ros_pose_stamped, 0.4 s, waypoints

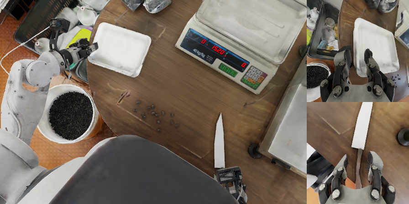R 226 -232 30, 47 43 -77, 67 -74 0, 49. L 376 390 47, 79 -18 -59, 22 -81 54, 30. Camera 184 16 991, 14 8 -99, 52 -85 0
right_pose: {position: {x: 0.2265, y: -0.2325, z: 0.0298}, orientation: {x: -0.877, y: -0.338, z: -0.317, w: 0.123}}
right_gripper: {position: 0.0493}
left_pose: {position: {x: 0.3758, y: 0.3904, z: 0.0473}, orientation: {x: 0.864, y: 0.222, z: 0.400, w: 0.210}}
left_gripper: {position: 0.0296}

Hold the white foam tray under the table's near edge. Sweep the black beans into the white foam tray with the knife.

right_pose: {position: {x: 0.2270, y: -0.2335, z: 0.0210}, orientation: {x: -0.878, y: -0.338, z: -0.318, w: 0.121}}
right_gripper: {position: 0.0484}
left_pose: {position: {x: 0.3805, y: 0.3848, z: 0.0377}, orientation: {x: 0.863, y: 0.222, z: 0.401, w: 0.210}}
left_gripper: {position: 0.0293}
